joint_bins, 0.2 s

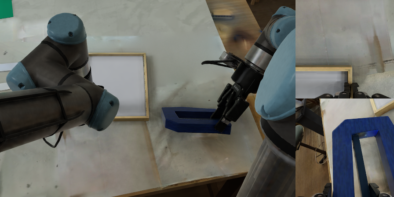R joints 69 -66 103 -83 -74 78, 428 -248 79, -53 50 -69, 77 -7 -64, 59. L joints 55 -68 113 -136 -90 -35, 516 109 26, 0 1 -100, 0 100 1, 6. Camera 5 -12 872, 53 -6 -84, -4 -100 5

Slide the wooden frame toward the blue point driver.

129 141 111 150 128 135 171 129 128 127 128 128 145 0
